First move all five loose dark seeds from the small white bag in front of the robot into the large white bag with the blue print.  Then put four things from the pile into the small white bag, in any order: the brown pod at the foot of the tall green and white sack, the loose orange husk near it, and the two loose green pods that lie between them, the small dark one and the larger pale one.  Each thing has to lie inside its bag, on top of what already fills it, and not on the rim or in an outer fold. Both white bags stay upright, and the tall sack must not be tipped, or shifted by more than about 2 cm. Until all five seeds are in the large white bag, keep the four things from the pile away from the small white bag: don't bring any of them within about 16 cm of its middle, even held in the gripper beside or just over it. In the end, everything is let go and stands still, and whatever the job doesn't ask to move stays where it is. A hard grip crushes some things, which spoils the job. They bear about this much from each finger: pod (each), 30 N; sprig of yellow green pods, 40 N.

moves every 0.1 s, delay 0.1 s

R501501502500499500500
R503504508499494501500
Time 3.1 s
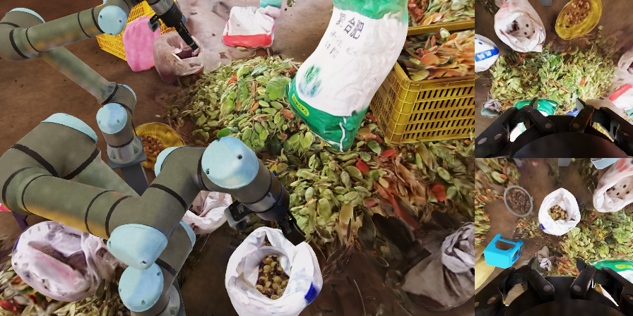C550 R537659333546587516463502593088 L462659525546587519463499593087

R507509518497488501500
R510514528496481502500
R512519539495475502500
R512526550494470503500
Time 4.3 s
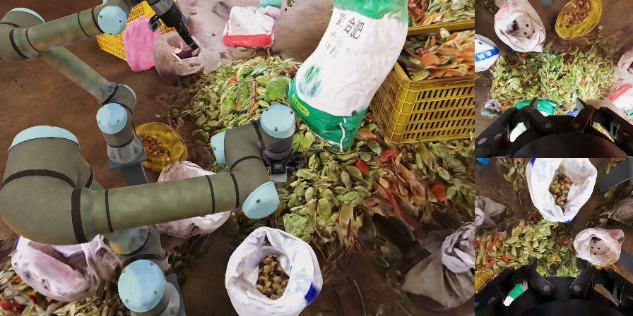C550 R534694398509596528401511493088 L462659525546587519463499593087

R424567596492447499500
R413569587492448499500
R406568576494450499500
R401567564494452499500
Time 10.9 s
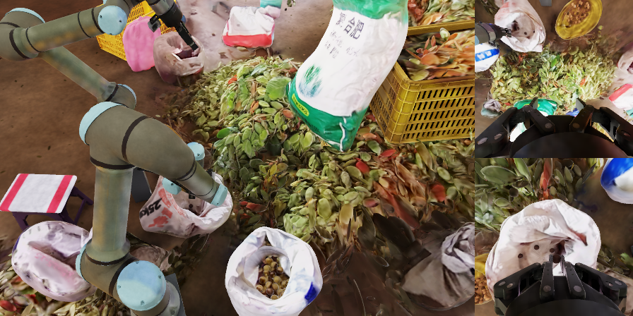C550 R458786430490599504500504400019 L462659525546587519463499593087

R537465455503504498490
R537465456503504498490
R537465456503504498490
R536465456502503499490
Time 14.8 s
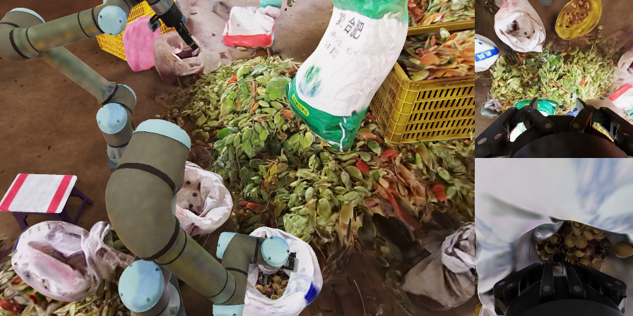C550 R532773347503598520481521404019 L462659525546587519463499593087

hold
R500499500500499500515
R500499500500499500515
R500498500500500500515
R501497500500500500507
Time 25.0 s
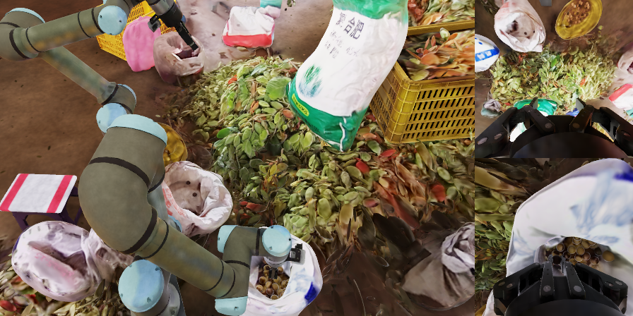C550 R539764347511598518483520404020 L462659525546587519463499593087

R499526494
R499512497
R499503499
hold
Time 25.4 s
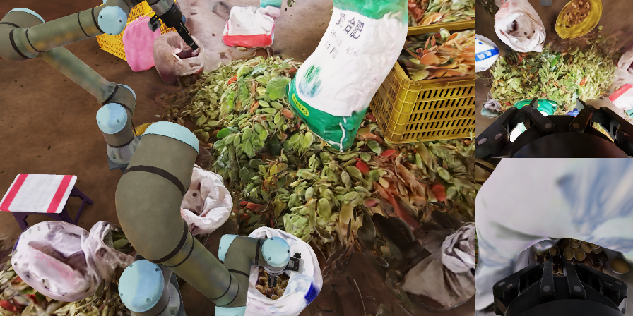C550 R539773345511598518483520404020 L462659525546587519463499593087

hold
hold
R500499500500500500514
R500499500500500500514
R500498500500500500514
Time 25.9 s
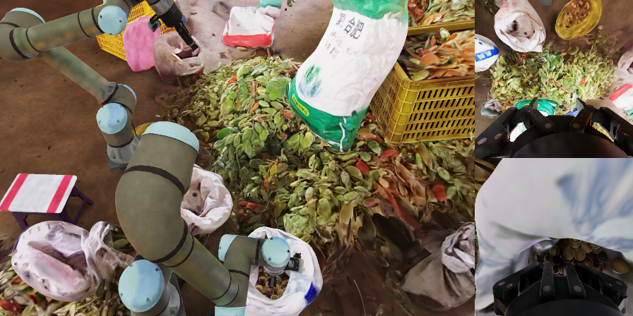C550 R539773345511598518483520404024 L462659525546587519463499593087

R501498500500500500506
R497474497
R494451493
R488436504500500499511
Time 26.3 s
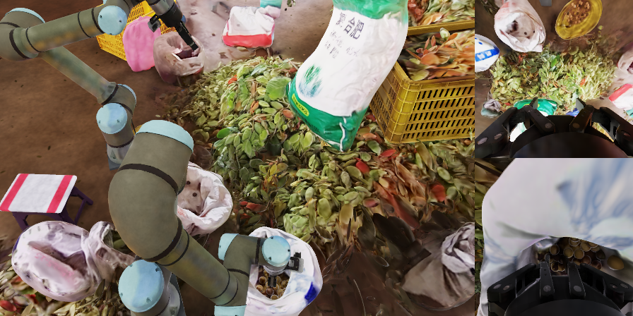C550 R538768345510598518483520404034 L462659525546587519463499593087

R484441517500500499511
R479446532500500500510
R477448534
R476450537
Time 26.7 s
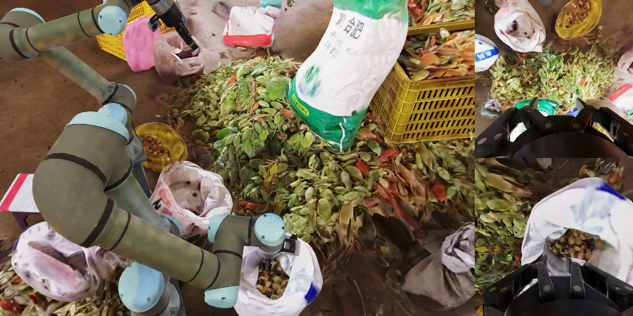C550 R532747351511598519482520404045 L462659525546587519463499593087

R476450537
R477450537
R476450537
R485468523
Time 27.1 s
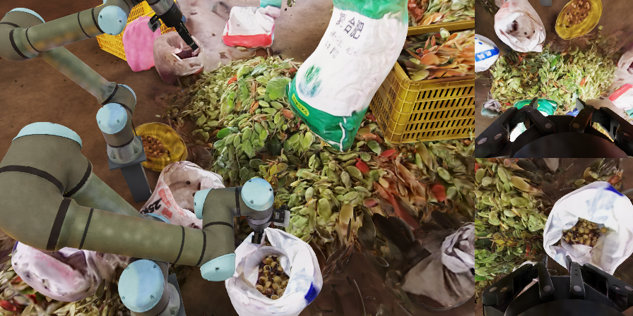C550 R523729365511598519482520404044 L462659525546587519463499593087

R494486510
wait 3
R501501503
R502505512499498500500
R504512526499496501500
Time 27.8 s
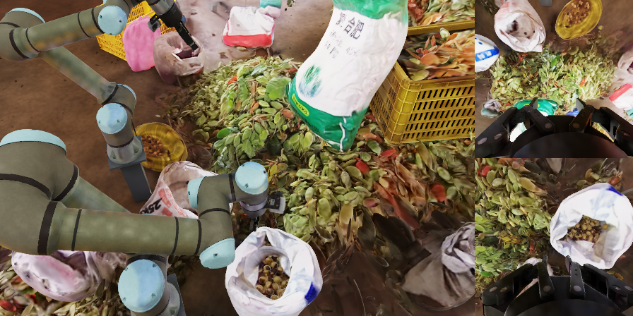C550 R521723370511598518483520404044 L462659525546587519463499593087

R504519542498494503500
R501528556498493504500
R495537570496492504500
R486548581496490503500
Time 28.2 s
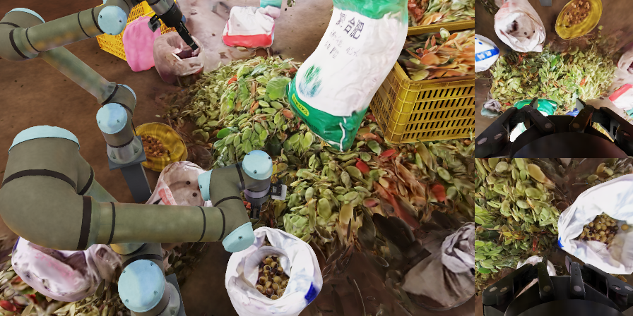C550 R522731385506598517489517402044 L462659525546587519463499593087

R474559590495490503500
R459569594495489503500
R443578594494489502500
R429584587494488501500
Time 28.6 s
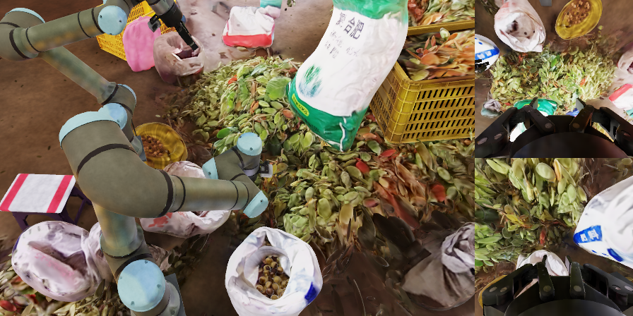C550 R511753418501599511501511401044 L462659525546587519463499593087

R417588577494489500500
R410588563495490500500
R408585548495491499500
R413577533496492499500
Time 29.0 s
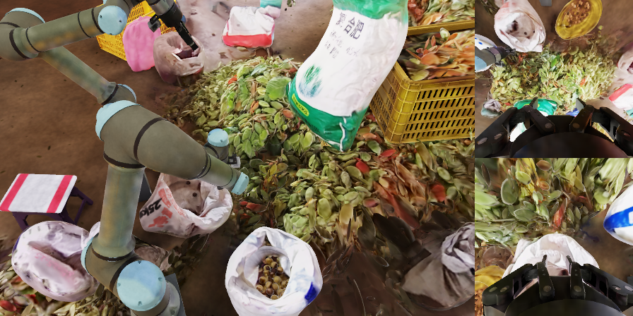C550 R482784445499600504515504401044 L462659525546587519463499593087

R425566521497493499500
R442550511498494499500
R464532505498496499500
R484514501
